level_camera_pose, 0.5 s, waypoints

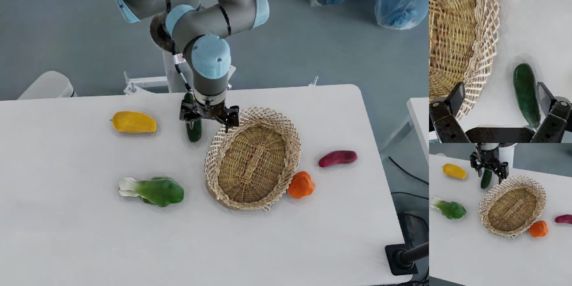R -3 881 496, -1 100 -1, -99 -1 13, 89. Camera 981, 1 89 46, 100 -1 0
R499720374499600499401499513089

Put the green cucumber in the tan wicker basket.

R487726394500600500401500487089
